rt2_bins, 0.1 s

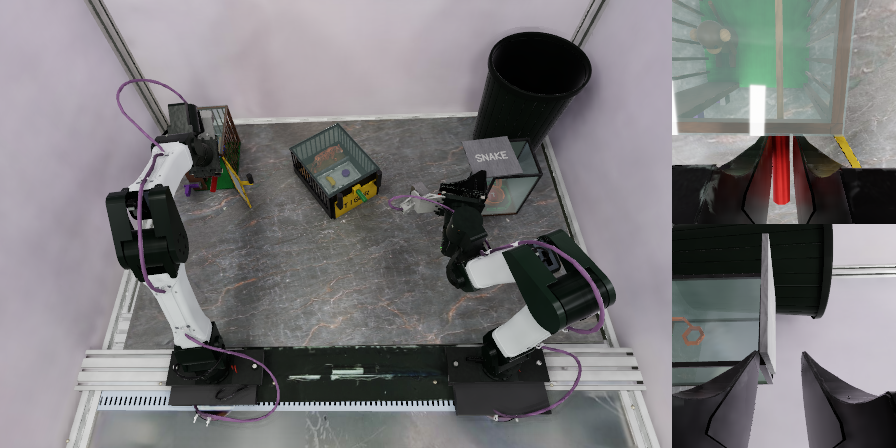R 373 -288 192, 98 -21 2, -2 -2 100, 32. L 477 356 111, 57 4 -82, 7 -100 0, 14. Camera -176 1 949, 50 4 -86, 0 -100 -4

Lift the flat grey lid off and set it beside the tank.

0 130 127 128 128 128 128 158 128 128 128 128 128 128 255
